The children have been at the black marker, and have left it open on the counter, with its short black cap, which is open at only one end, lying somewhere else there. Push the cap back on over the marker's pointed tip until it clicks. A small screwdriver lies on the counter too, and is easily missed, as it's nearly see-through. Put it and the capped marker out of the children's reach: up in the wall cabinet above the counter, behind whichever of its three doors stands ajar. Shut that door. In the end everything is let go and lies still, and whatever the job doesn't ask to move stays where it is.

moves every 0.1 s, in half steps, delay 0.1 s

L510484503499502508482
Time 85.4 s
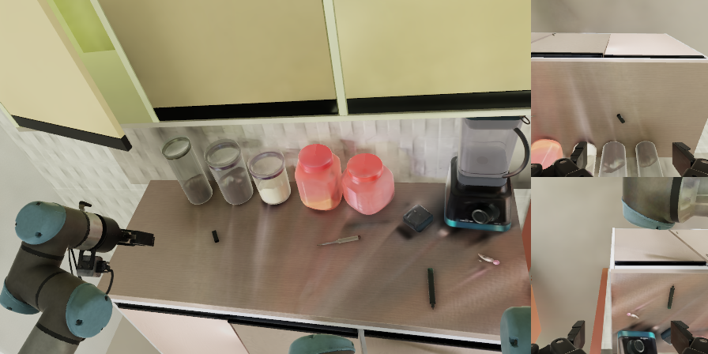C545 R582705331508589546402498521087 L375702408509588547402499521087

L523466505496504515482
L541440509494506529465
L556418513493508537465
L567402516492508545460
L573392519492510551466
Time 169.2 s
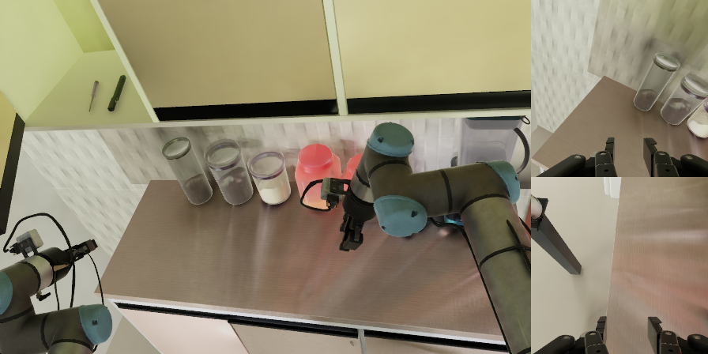C545 R495718400465593504513501599046 L336707416509562578595472512034

L375394560542532485500
L399414547535526488500
L401400545539526487500
L405388542541526487500
L412364539547528486500
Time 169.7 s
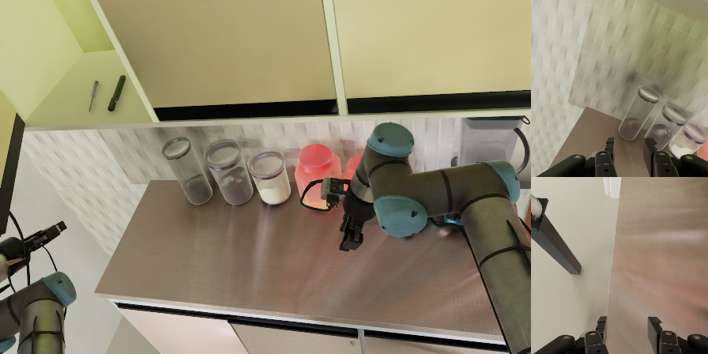C545 R495718400465593504513501599046 L320694424525545586593464492034

L420342536551528486500
L431328529555528485500
L450364518541520489500
L459360513543520489500
L463354513543518489500
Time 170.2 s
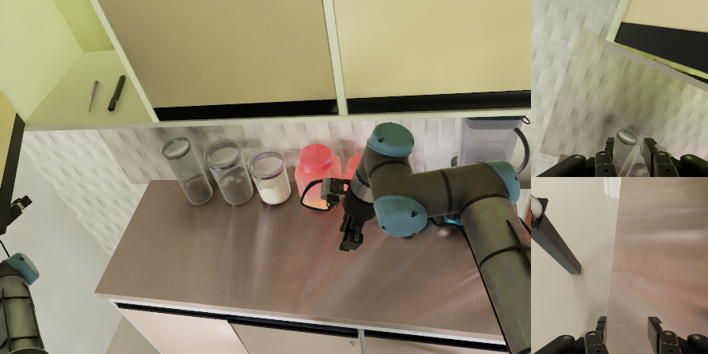C545 R495718400465593504513501599046 L309671430540520590587462470034

L465336512549518488500
L464324515553518487500
L463318513557518487500
L485364512543514491500
L505412511530510494500
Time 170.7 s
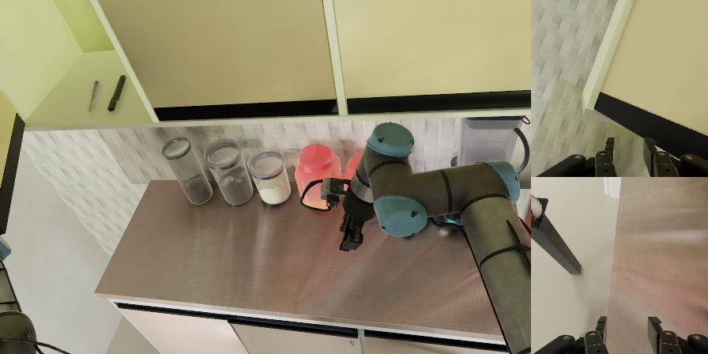C545 R495718400465593504513501599046 L304648432547497588582465455034

L524456511516504498500
L536480514508502499500
L542492515
L546496512
L546498512
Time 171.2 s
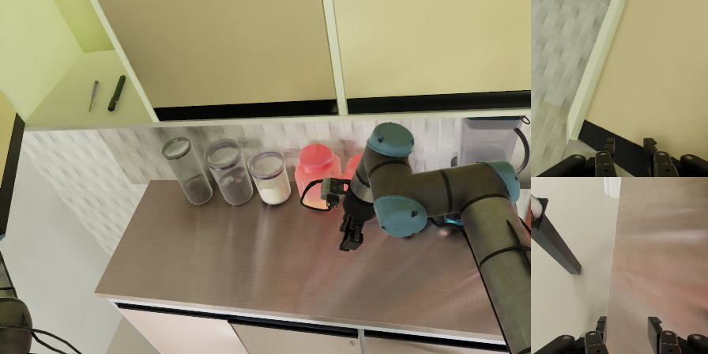C545 R495718400465593504513501599046 L307637434550485585580469448034

L544498515498496502500
L544500517496494502500
L543500519496490502500
L543500521496490502500
L545502521496490502500
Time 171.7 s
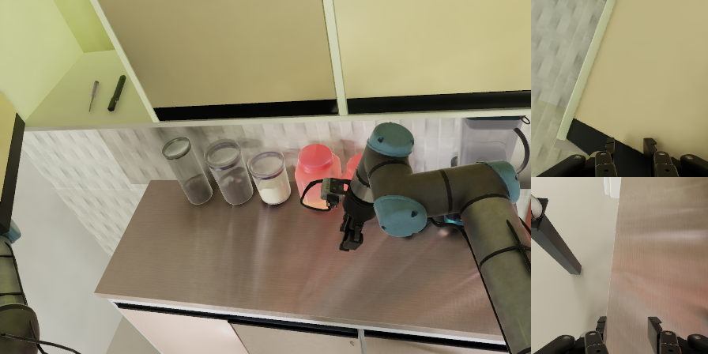C545 R495718400465593504513501599046 L314637436548486586581469450034

L543502521496490502500
L543502521494490503500
L541502523494490503500
L541500525494490503500
L540500527494488503500
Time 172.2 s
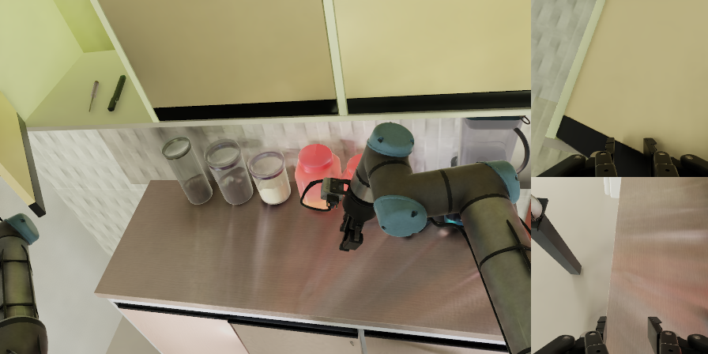C545 R495718400465593504513501599046 L320637440544488589584469455034

L540500527494488503500
L540500527496488502500
L540502527496490502500
L538502527496490502500
L538502529496490502500
